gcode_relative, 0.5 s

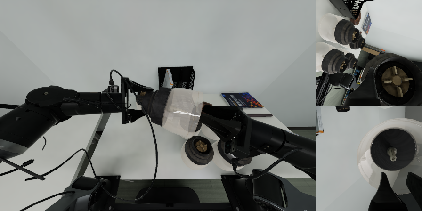R 144 -79 348, 54 84 0, -83 54 14, 36. L 213 83 335, 34 -89 -31, 36 -18 92, 74. Camera 1 40 539, 68 3 -73, 0 -100 -3

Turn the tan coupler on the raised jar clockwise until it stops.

T1 G91 G1 X0.0 Y0.0 Z0.0 A0.0 B0.0 C0.0 S36.5
T2 G91 G1 X0.3 Y-0.4 Z-0.3 A0.0 B0.3 C0.0 S57.8
